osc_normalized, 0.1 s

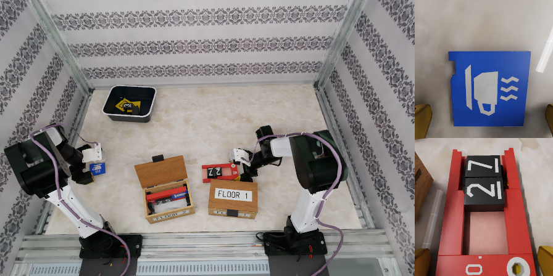R 265 -120 18, -5 77 -64, 100 6 -1, 82. L 291 443 14, 6 -20 -98, -96 -27 0, 90. Camera -167 -41 893, 56 2 -83, -1 -100 -3

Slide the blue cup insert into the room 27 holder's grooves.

[0.000, 0.000, 0.000, 0.000, 0.000, 0.000, -0.31, -0.002, 0.002, -0.001, 0.004, 0.002, 0.000, -0.07]
